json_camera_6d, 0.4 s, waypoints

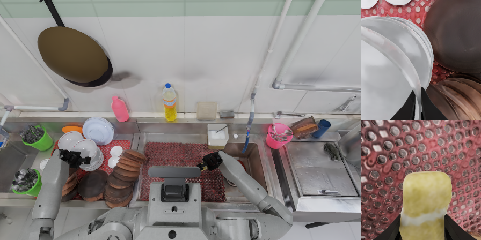R 181 310 1376, -23 45 86, -44 -84 32, 45. L -638 274 1283, 6 40 92, -6 92 -39, 6. Camera 1651, -2 -57 -82
{"right": {"position": [0.181, 0.310, 1.376], "rotation": [-0.865, 0.307, -0.398, -0.444, -0.837, 0.320], "gripper": 0.045}, "left": {"position": [-0.638, 0.274, 1.283], "rotation": [0.997, 0.033, -0.075, -0.061, 0.917, -0.395], "gripper": 0.006}}

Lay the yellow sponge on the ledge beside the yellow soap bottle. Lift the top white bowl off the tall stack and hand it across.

{"right": {"position": [0.118, 0.176, 1.314], "rotation": [-0.935, 0.173, -0.309, -0.263, -0.923, 0.281], "gripper": 0.000}, "left": {"position": [-0.577, 0.209, 1.242], "rotation": [0.874, -0.236, -0.426, 0.097, 0.942, -0.322], "gripper": 0.000}}
